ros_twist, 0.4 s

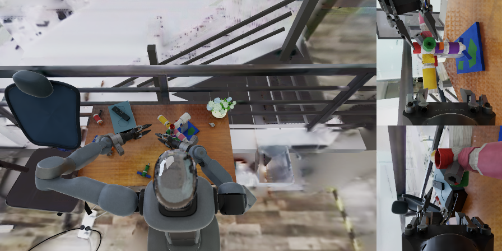R 418 136 184, 52 78 -34, -25 -24 -94, 44. L 498 192 149, 51 -83 -24, -9 23 -97, 63. Camera -157 -35 1370, 48 -1 -88, -2 -100 0

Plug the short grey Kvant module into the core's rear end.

right_twist: {linear: {x: 0.000, y: 0.000, z: 0.000}, angular: {x: 0.00, y: 0.00, z: 0.00}}
right_gripper: {position: 0.045}
left_twist: {linear: {x: -0.046, y: 0.107, z: -0.026}, angular: {x: 0.45, y: 0.24, z: 0.15}}
left_gripper: {position: 0.064}
